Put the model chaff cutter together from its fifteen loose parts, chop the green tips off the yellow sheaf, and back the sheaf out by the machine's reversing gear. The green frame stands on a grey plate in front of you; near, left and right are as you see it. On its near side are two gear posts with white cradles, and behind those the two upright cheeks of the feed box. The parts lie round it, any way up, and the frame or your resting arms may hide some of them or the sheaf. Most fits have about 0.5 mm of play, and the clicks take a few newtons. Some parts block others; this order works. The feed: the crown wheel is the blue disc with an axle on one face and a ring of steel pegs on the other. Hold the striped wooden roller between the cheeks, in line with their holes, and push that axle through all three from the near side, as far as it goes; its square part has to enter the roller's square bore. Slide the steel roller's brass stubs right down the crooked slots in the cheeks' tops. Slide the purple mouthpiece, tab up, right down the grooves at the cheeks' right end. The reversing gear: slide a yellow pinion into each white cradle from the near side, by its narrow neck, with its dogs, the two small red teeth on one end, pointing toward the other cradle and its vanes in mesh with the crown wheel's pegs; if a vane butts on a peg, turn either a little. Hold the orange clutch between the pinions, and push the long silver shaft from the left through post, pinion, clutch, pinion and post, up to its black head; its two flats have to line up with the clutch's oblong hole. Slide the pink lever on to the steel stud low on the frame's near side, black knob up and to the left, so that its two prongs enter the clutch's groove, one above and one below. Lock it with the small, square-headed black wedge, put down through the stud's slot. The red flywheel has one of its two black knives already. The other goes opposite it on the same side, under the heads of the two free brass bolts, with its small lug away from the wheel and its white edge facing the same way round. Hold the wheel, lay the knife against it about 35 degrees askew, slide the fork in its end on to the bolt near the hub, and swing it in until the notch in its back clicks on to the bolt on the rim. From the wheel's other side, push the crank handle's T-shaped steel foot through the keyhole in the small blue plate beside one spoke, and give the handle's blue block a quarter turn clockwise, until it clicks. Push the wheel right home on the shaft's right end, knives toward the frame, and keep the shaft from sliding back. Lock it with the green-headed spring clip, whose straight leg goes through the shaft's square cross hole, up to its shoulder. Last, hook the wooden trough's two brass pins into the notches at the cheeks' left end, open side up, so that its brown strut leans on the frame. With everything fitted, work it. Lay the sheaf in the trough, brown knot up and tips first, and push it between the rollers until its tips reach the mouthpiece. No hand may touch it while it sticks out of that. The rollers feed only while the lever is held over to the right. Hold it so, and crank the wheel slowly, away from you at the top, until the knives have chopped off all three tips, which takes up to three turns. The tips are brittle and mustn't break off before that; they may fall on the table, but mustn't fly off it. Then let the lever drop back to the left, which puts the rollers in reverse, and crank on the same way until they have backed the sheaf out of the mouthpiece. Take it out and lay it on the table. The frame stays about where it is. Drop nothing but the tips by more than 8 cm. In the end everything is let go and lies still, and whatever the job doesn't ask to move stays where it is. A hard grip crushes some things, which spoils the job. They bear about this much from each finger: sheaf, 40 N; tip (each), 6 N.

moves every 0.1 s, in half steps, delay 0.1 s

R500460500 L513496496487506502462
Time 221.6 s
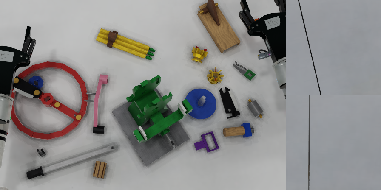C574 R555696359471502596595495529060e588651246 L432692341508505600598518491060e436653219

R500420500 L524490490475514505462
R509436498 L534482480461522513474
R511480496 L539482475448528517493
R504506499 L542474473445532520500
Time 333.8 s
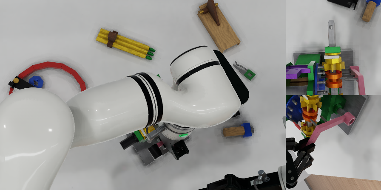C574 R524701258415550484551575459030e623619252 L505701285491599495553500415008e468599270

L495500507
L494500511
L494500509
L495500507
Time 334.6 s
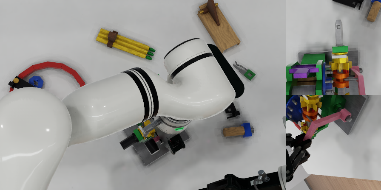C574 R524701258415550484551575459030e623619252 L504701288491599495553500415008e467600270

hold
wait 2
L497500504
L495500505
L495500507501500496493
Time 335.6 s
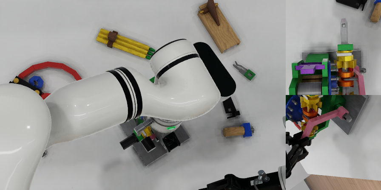C574 R524701258415550484551575459030e623619252 L502702288497600498553500415008e460599271

L491504496506500487494
L491504494508498487494
L491504496508500487494
L494502499503502492494e468512496
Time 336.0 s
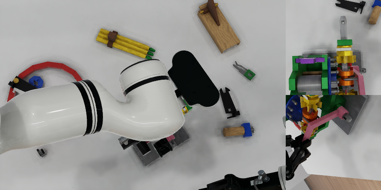C574 R524701258415550484551575459030e623619252 L500702287505600503553500415008e451598270

Le488512498
hold
hold
L500500500500500500514
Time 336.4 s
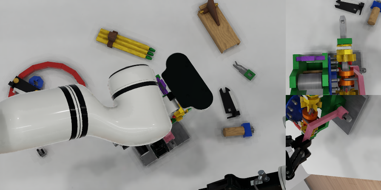C574 R524701258415550484551575459030e623619252 L500702287507600503553499415008e448599270

L500500500500500500508
L500500500500500500505
hold
hold
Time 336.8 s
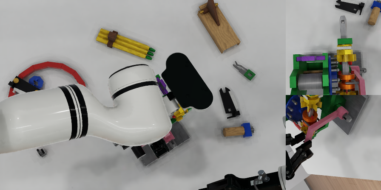C574 R524701258415550484551575459030e623619252 L500702288507600503553499415015e448598270

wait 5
L500480498
L498460498
L486464501504482480500
L471478501505466460500
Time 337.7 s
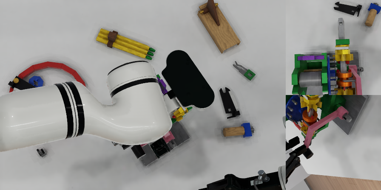C574 R524701258415550484551575459030e623619252 L501697287513599505557497418015e440597267

L453494500505458452500
L453498500505454448500
L452502495506452446500
L452506495506452446500
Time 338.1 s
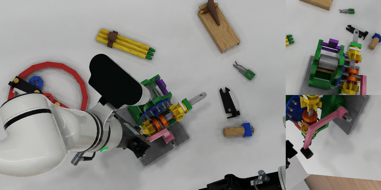C574 R524701258415550484551575459030e623619252 L493695288545587519574475437015e415601251

L450508493503452448500
L452508493501452449500
L464508495500468469500
L458514498497458471500
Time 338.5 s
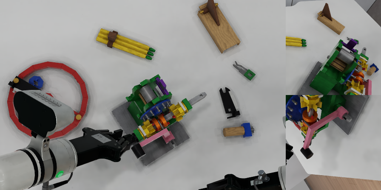C574 R524701258415550484551575459030e623619252 L485697287562569536577453457015e400611226

L456508498505448462500
L439526487496436475500
L456522484494454491500
L452504497505460507500
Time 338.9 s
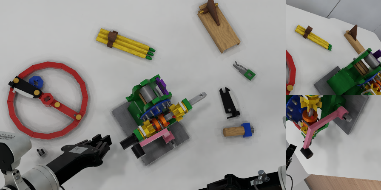C574 R524701258415550484551575459030e623619252 L476699286556559559579442483015e400620210

L431520500497444518500
L418538491488438530500e520540526
L427542489485444538500e539584507
L435550478479446539500
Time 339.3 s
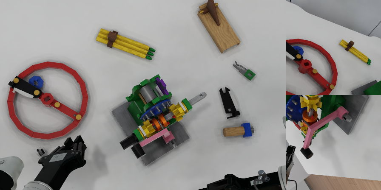C574 R524701258415550484551575459030e623619252 L460706286515569571590461519015e404624218

L437550480478450543500
L444548484480456545500e605614515
L458540486483466536500e596590499
L471538480485470524500
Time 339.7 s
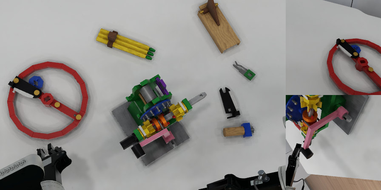C574 R524701258415550484551575459030e623619252 L445715282470576558586495551015e418642222

L485520491492486513500
L502504500
hold
hold
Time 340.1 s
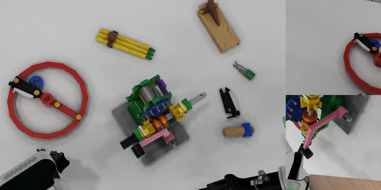C574 R524701258415550484551575459030e623619252 L443717281462576553583502556015e425647222

hold
L494512509
L489520516
L487518514
L492514513
L494514511e505506493
